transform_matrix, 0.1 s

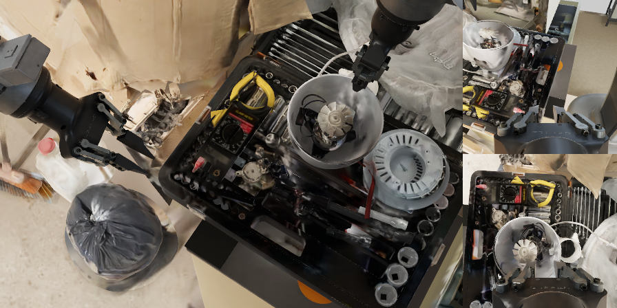R 535 -36 191, 1 7 -100, 98 -21 0, 28. L 348 215 146, 0 -69 -72, -100 0 0, 23. Camera 99 15 874, 38 12 -92, 29 -96 0
right matrix: 0.211 0.977 0.010 0.535 0.975 -0.212 0.069 -0.036 0.069 -0.005 -0.998 0.191; gripper: 0.028
left matrix: 0.000 -1.000 0.000 0.348 -0.722 0.000 -0.691 0.215 0.691 0.000 -0.722 0.146; gripper: 0.023

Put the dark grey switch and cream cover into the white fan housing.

right matrix: 0.211 0.977 0.008 0.516 0.975 -0.211 0.070 -0.048 0.070 -0.007 -0.998 0.211; gripper: 0.029
left matrix: 0.001 -1.000 0.001 0.348 -0.722 -0.001 -0.691 0.216 0.691 0.000 -0.722 0.146; gripper: 0.024
